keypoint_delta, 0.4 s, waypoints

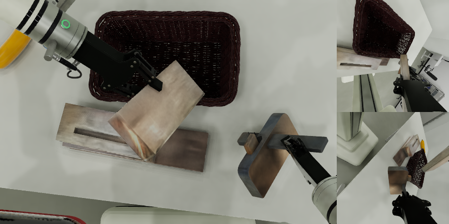R 87 718 91, -30 74 60, -41 -67 62, 9. L -142 614 176, 64 67 -37, 77 -57 30, 29. Camera 850, -17 96 21, 99 17 0

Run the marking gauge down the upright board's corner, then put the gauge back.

R496465532458500465477517462 L484533469501493505551453507
